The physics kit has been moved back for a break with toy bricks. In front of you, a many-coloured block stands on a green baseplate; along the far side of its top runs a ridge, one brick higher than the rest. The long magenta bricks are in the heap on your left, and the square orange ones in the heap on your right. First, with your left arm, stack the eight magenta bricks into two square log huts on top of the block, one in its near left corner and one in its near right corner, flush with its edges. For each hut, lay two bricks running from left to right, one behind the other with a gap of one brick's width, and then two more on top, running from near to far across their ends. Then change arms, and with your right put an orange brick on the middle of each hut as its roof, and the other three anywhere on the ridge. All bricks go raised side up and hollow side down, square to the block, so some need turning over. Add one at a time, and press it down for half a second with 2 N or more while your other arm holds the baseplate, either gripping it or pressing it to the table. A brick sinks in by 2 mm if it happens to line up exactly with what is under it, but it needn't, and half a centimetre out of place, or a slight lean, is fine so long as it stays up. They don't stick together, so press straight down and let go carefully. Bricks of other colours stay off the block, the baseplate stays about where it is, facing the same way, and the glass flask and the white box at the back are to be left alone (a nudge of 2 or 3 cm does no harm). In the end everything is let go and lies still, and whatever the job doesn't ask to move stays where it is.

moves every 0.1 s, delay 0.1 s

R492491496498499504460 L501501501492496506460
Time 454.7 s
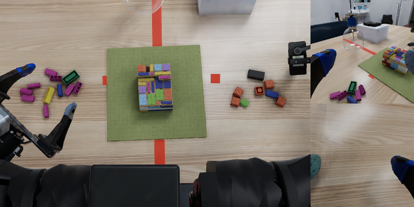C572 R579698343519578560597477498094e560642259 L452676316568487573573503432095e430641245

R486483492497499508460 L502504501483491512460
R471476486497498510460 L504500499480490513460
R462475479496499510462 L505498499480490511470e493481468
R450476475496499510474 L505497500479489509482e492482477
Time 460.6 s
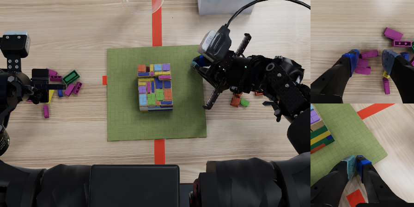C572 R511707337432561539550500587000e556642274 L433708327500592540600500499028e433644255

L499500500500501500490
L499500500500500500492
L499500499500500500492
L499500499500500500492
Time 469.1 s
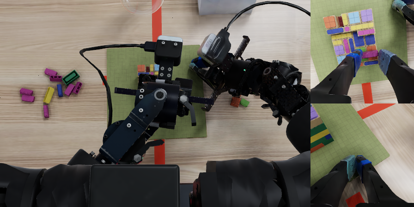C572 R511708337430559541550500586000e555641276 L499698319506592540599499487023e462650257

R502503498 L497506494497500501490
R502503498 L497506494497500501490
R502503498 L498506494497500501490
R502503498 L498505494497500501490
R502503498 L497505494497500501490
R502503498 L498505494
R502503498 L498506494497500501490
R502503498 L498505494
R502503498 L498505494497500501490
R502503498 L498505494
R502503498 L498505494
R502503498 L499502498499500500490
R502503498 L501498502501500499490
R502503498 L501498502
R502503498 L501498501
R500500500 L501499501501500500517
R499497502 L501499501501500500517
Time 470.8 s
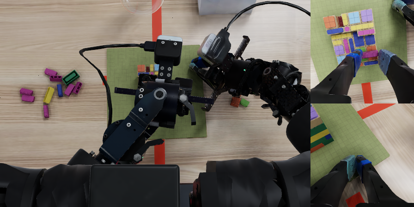C572 R511708337430559541550500586000e555641276 L499698319506592539599499487025e462650257

R499498502 L500496501500500500513
R499498502 L500493501
R499498502 L501487501
R499498502e504496505 L501482503
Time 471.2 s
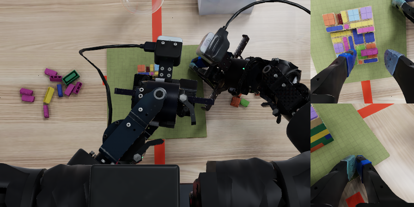C572 R511709337431561540550500587000e556641277 L499697318506592538599499487039e462650257

R499498502e504496505 L497478503
R499498501 L492476502
R499498501 L474482500502497500477
R499498502 L459488498501495500477
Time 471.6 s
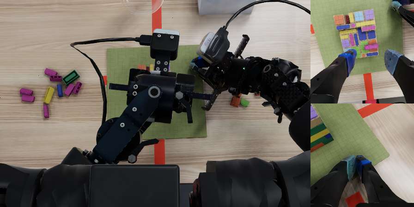C572 R511709337431561539550500587000e557640277 L496690318506592538599499488035e459650257

R499498501 L447499495500493501487
R499498501 L447504495500492501500
R499498501 L447509495500492501500
R499499501 L448511496500493501500
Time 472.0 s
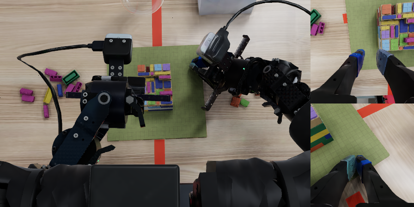C572 R511708337431561540550500587000e557640277 L477690315502593537600499497017e449649250

R499499501e503496506 L447512495499493501500e484493479
R499499501e503496506 L447512495499492501500e486492481
L447513495500492500500
R499499501 L446513495499493501500
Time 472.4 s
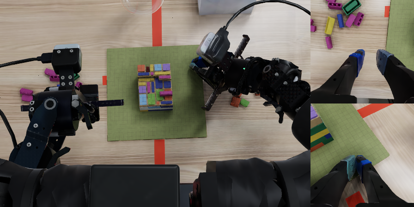C572 R511709337431561540550500587000e558639279 L457695313499593536600499507017e442646243

R498499501 L454510495499492502500
R498499501 L464507497499492501500
R499499501 L482508498499496500500
L491510500
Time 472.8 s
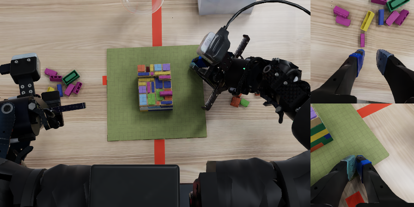C572 R511708337431561540550500586000e558639279 L442699310495594534599499516017e438644240

L499507500
L501502501
L503499502
L503499502
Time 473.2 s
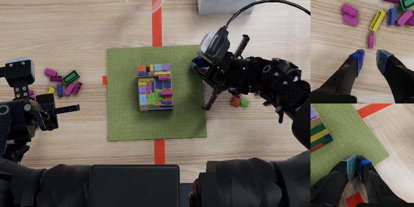C572 R511709338431561540550500587000e558639279 L440701310494594534598500517017e438644240

L502499502
L502499502
L502499501
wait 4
L499506505
L499512511
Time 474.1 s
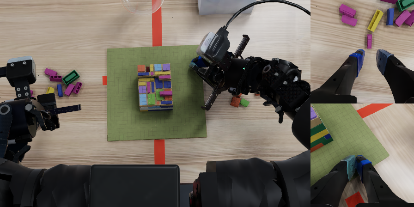C572 R511708338431561540550500587000e558639279 L440702311494594534599500517017e438644240

L499514508
L499513502
L499511498
L500509499
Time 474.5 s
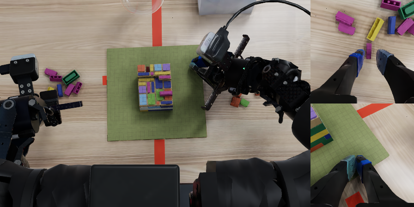C572 R511708338431561540550500587000e558639279 L440706313494594534599500517017e439645243

L500506500
L500503500
L499501500500500500483
L500501500501500500483
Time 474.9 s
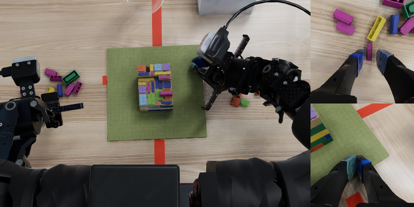C572 R511708338431561540550500587000e558639279 L440708313494594534599500517012e439645243

L500501500500500500494
L500501499500499500494
L499501499500500500494
L500496499
L499491499
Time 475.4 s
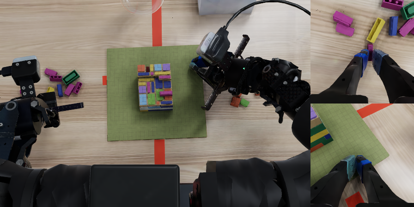C572 R511708338431561540550500587000e558639279 L440708313494593535599500517006e440645243

L502489499500488501494
L503489501500476501494
L511495501501472499494
L512498502501472499494
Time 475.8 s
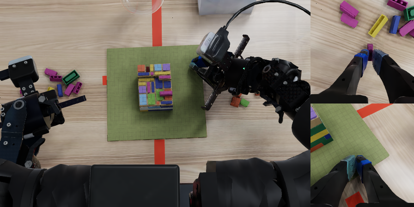C572 R511708338431561540550500587000e558639279 L441705312487594531593501537006e444647243

L511502502501471500494
L510505501501471500494e546506509
L506507501500483500494e537503506
L502508500500494499494
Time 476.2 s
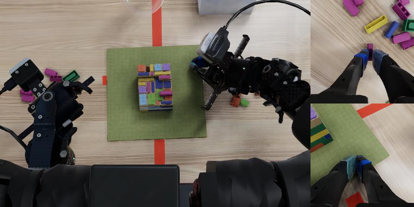C572 R511708338431561540550500587000e558639279 L446706312476594525573500569006e457649246

L496505501
L497502500
L499500501500499500514
L499500501500499500512
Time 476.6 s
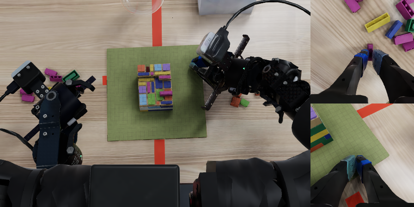C572 R511708338431561540550500587000e558639279 L446708312475594525571500571007e461649247

L499500500500500500509
hold
Le505500500
Le504500500
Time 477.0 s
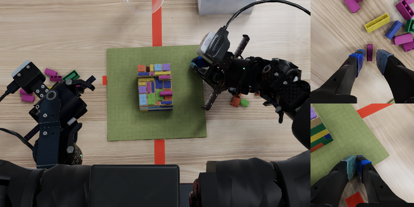C572 R511708338431561540550500587000e558639279 L445708312475594525571500571017e461649247

L500494500
L500488500
L499488502501511500500
L499491501501523500500
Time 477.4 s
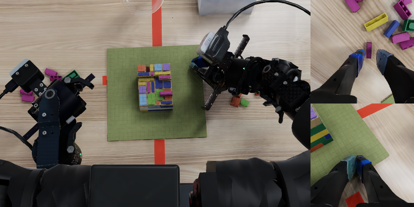C572 R511708338431561540550500587000e558639279 L446706313477594525572499569017e460649246

L498493499500527501514
L499493499499528501514
L500493500499528501508
L499493499500528501500
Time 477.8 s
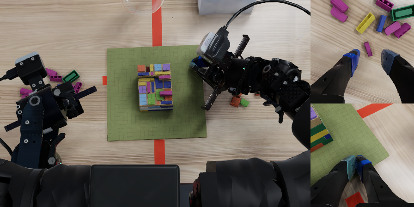C572 R511708338431561540550500587000e558639279 L446703313487594532592499539030e452648243

L500493499500528500500
L499494499499527501500
L498493500500527501500
L499493499500528501500
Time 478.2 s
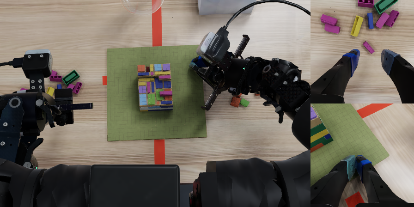C572 R511708338431561540550500587000e558639279 L446700313501594533600499501030e442646242

L498493499500528501500
L499494499500528501500
L497494500500527501500
L496495500500527501500
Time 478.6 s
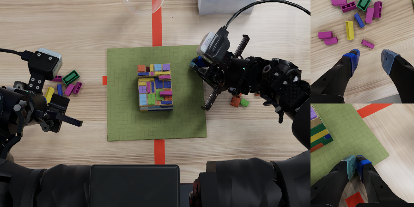C572 R511708338431561540550500587000e558639279 L447698312513594530592499462030e433642243

L495500499500527502500
L495503498500527502500
L496505497500527501500
L495506498500528501500e476482519
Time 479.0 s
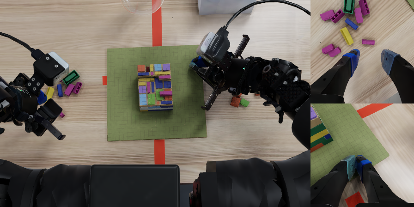C572 R511708338431561540550500587000e558639279 L446698311523595523571500430030e425638247

L495509499500516501500e481484517
L494511499499505502500
L500508499
L501502500
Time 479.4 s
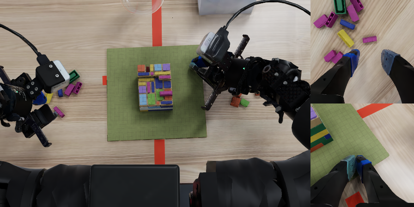C572 R511708338431561540550500587000e558639279 L444701311526595518557500418030e420634251

hold
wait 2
L506507503
L510514505500502500500
L509515503
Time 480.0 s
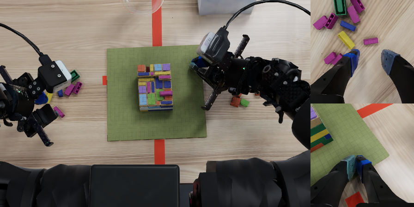C572 R511708338431561540550500587000e558639279 L445703312525595518556501417030e420635252

L503513500e496496511
L500510500e492492511
L497508498
L498505500
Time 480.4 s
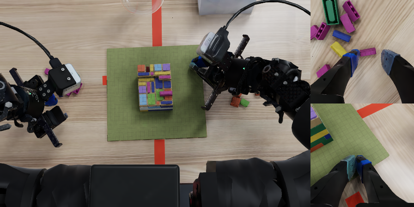C572 R511708338431561540550500587000e558639279 L448707312527595517555500417030e420635256

L499503500
L499501501500500500484e496496505
L500501500500500500484e496495505
L498500500500500501490
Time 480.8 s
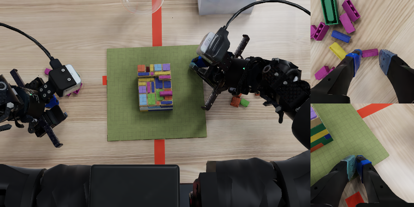C572 R511708338431561540550500587000e558639279 L448708312527595517556500417024e420634257

L499500500500500501492
L500500500500500500492
L499500500500500500492
hold
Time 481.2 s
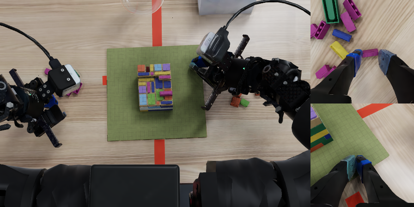C572 R511708338431561540550500587000e558639279 L447708312526595517556500417023e419634257

hold
hold
hold
L500495500
L500490500
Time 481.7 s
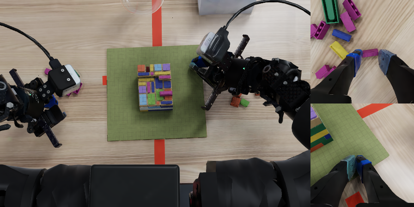C572 R511708338431561540550500587000e558639279 L447708312526595517556500417023e419633257

L503483500500493500490
L506478501500486500490
L521472501501484500490e497497495
L534468501501484500490e503503499
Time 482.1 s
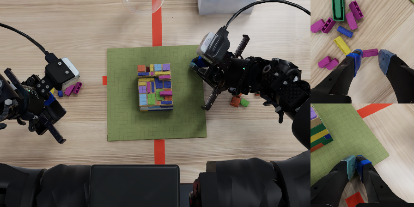C572 R511708338431561540550500587000e558639279 L448702312522595520567500426023e418633256

L547472499501485498490
L553476501501485497490
L555482501501485498490
L555484502502485499490
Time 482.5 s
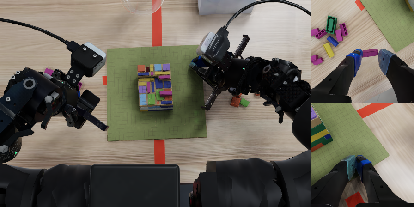C572 R511708338431561540550500587000e558639279 L464692313516595526583501444023e424638257

L556490501501485498490
L556493501501484498490
L554500500500484499490
L553505499499484499490
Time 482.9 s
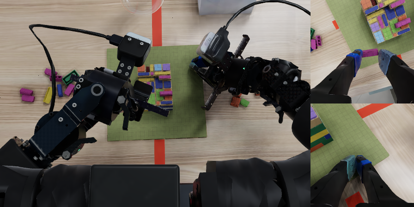C572 R511708338431561540550500587000e558639279 L485688314510594531594501466023e440646262

L538511499499484500490
L525515499500484500490
L510515500500490501490e528503484
L505513497e520502482
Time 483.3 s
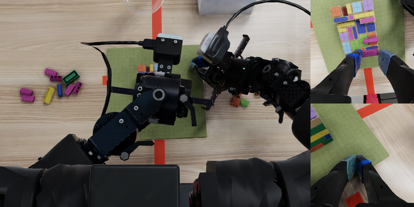C572 R511708338431561540550500587000e558639279 L498692315503594533599501487023e455649263

L500510498
L499507500
L500504500
Le505500496
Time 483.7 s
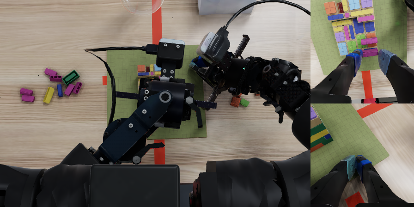C572 R511708338431561540550500587000e558639279 L499696315502594533599502488023e460650260

hold
hold
hold
hold
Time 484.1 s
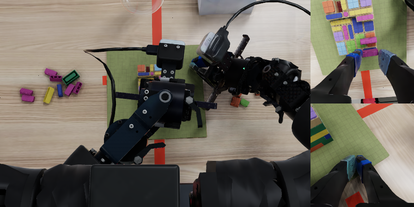C572 R511708338431561540550500587000e558639279 L499696315503595533599501488023e461650259

L500503500
L499505501499501500490
L499504500
hold
hold
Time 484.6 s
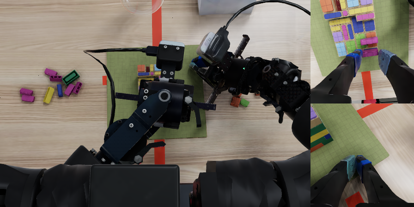C572 R511708338431561540550500587000e558639279 L499697315503595532599501488023e461650259

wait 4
R500501500 L500502498
R500502499 L500503496
R501505497 L499503496
R503508495 L500503496
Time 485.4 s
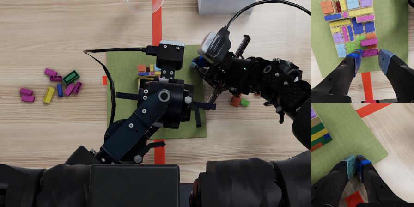C572 R511708338431560540551500586000e557639279 L499697315503595533599501488023e461650259

R502508495 L500503497
R502508496498499498500 L500504497
R502508496498499497500 L499504497e503500493
R502508495498499496500 L499503497e504500493
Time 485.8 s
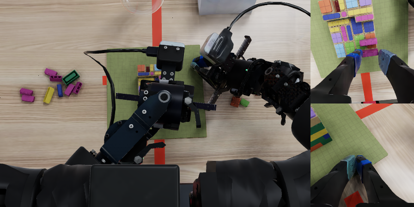C572 R511708338430558541551501586000e557639279 L499698315503594533599501487023e461650258

R502508495498499496500 L498505494497500501490
R503508495498499497500 L497507492495500501490
R503508494498499497500 L497507493496500501490
R503507494498499497500 L498506493497500501490
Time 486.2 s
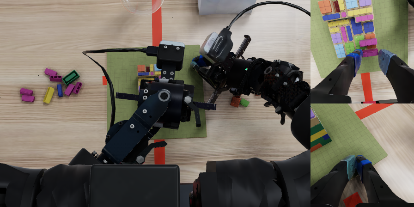C572 R511708338430558541551500586000e557639280 L499698315503595532599501488023e462650257

R503507495498499496500 L498506493497500501490
R502507494498499497500 L498506493497500501490
R501507494498499497500 L498506493497500501490
R502507494498499497500 L498506493497500501490
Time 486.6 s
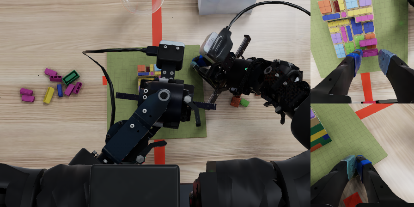C572 R511708338430558541551500586000e557639280 L499698315503595532599501488023e462650257

R502507494498499497500 L498506493497500501490
R502507494498499497500 L498506493497500501490
R502507494498499497500 L498506493497500501490
R502507494498499497500 L498506493497500501490
R501507494498499497500 L498506493497500501490
R501507494498499497500 L498506493497500501490
R502507494498499497500 L498506493497500501490
R502507494498500497500 L498506493497500501490
R502507494498500498500 L498506493497500501490
R502507494e501498502 L498506493497500501490
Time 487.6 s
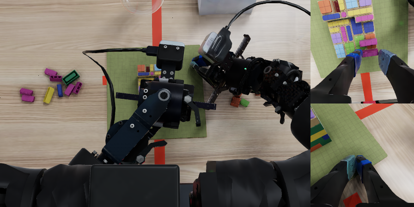C572 R511708338430559541550500586000e557639280 L499698315503595532599501488023e462650257

R502507494e501498502 L498506493497500501490
R502507494498498496500 L498506493497500501490
R503507494498498497500 L498506493497500501490
R502507494498498497500 L498506493497500501490
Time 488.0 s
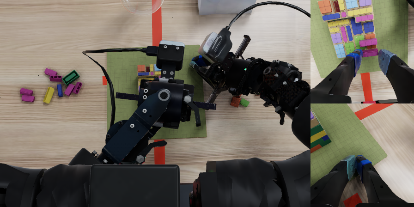C572 R511708338430558542551500586000e557639280 L499698315503595532599501488023e462650257

R502507494498499497500 L500502498499500500490
R503507494498499497500 L501498502501500499490
R502507494498499497500 L501498501
R502507494498499497500
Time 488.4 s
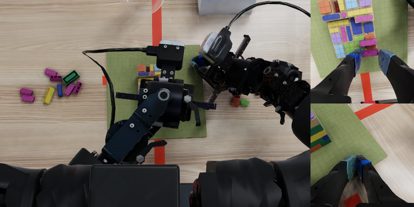C572 R511708338430558542551500586000e557638280 L499698315504595532599500488023e462650257

R500502496498499497500 L500500500500500500517
R499497498498499497500 L500500500500500500517
R499498498 L500498499500500500513
R499498499 L500495499
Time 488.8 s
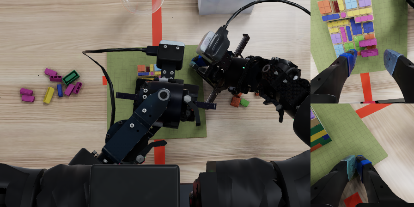C572 R511709338432561540550499586000e558638280 L499698315504595532599500488038e462650257

R499498500 L500489500
R498498500 L499485500
L495480501
L491479502
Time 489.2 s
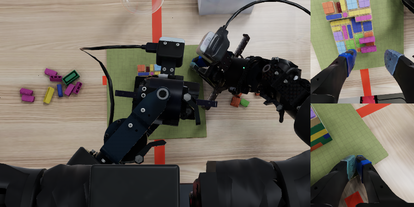C572 R511709338432561540550499586000e558638280 L499693315504595531599499488039e461650258

L473484504502500500491
Re502497504 L458489506504500500491
Re502497505 L446499505504499501494e468498481
L448504505504499500500e469496479
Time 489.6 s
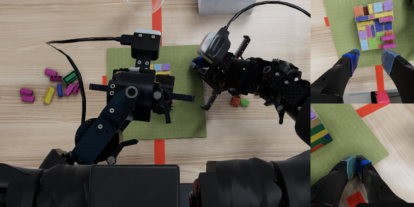C572 R511708337432561540551500586000e559638280 L487688316504594535599500487031e453650256

R499499502 L447509504504499500500
R499499502 L445510505505499500500
R500499502 L445512504504499500500
L445513504503499501500
